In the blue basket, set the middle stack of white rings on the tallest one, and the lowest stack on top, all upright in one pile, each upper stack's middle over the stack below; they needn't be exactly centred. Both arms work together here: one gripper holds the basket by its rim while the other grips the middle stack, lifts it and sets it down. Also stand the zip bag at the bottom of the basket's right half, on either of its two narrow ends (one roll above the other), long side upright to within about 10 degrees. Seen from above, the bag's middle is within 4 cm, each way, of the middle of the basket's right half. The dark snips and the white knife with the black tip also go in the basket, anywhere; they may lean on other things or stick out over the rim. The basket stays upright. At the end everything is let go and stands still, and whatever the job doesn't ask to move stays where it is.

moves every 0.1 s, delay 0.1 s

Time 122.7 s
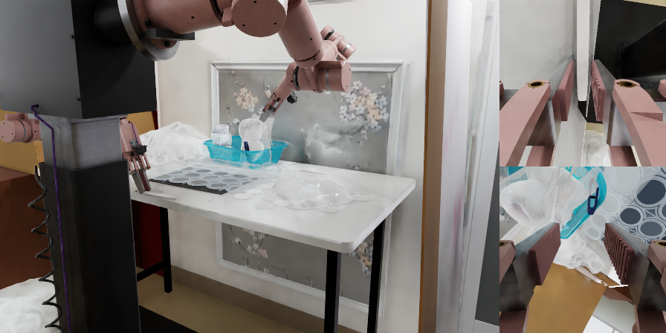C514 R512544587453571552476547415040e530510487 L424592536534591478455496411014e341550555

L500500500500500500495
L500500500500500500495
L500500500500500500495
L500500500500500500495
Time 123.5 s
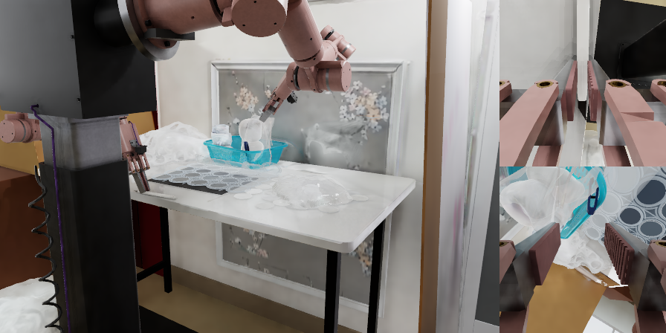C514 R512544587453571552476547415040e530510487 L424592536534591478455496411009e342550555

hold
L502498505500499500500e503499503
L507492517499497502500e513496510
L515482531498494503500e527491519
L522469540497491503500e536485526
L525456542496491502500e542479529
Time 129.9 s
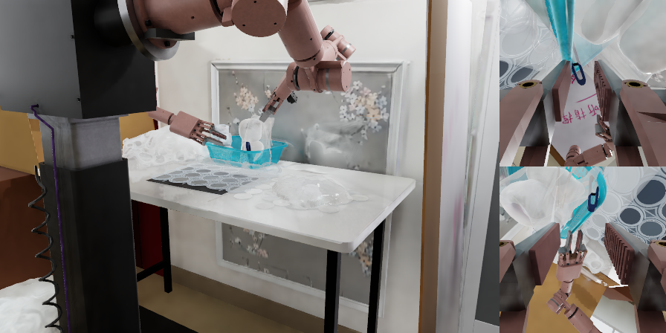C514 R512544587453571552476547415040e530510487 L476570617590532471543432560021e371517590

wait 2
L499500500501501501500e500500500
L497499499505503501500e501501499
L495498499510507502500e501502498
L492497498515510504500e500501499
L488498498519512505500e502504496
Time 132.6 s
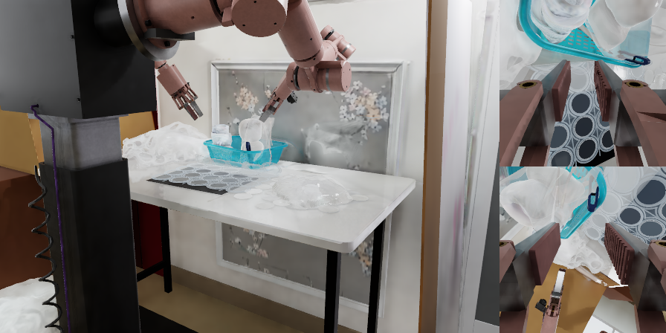C514 R512544587453571552476547415040e530510487 L453549625556583504571454446021e374521585

hold
hold
hold
hold
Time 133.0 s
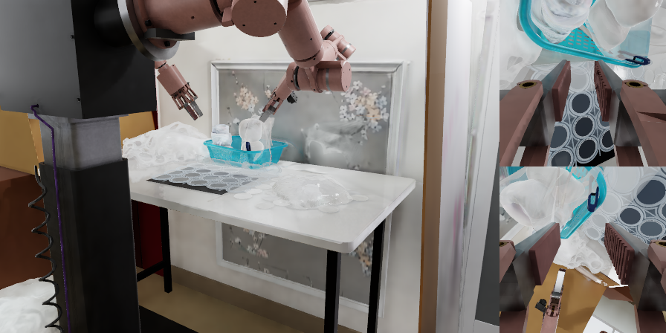C514 R512544587453571552476547415040e530510487 L453549625556583504571454446021e374521585

hold
hold
hold
hold
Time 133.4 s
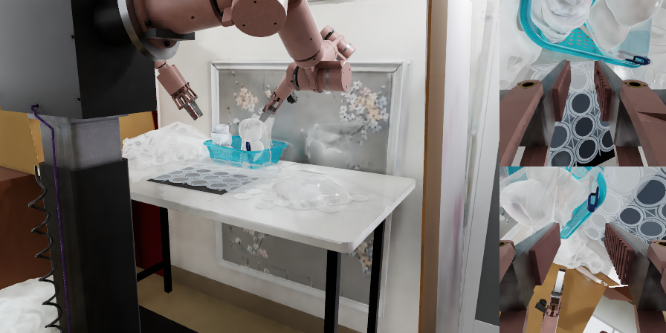C514 R512544587453571552476547415040e530510487 L453549625556583504571454446021e374521585

done
